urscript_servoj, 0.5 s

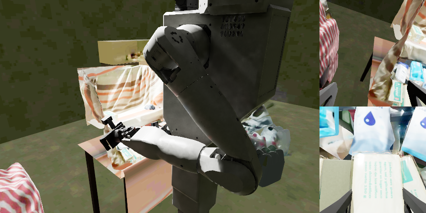R joints 4 -35 45 101 -56 -11 -48, 446 -153 -56, 72 -5 -69, -10 -99 -3, 57. L joints -44 -6 6 -133 15 22 5, 362 234 161, 93 -4 -36, 7 -95 30, 89. Torso joints -60. Base. Head 0 54. Camera -453 702 644, 66 -67 -34, -71 -70 0
servoj([0.0677, -0.6144, 0.7851, 1.7580, -0.9769, -0.1957, -0.8364]) # right
rq_move(93) # right
servoj([-0.7632, -0.1076, 0.1108, -2.3129, 0.2696, 0.3862, 0.0894]) # left
rq_move(2) # left
set_torso([-0.060])
set_base([0.000, 0.000, 0.0000])
set_head([0.0000, 0.9475])

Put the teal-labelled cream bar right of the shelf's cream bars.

servoj([0.0657, -0.6089, 0.6535, 1.8967, -0.9503, -0.3895, -0.8270]) # right
rq_move(209) # right
set_base([0.000, 0.000, 0.0002])
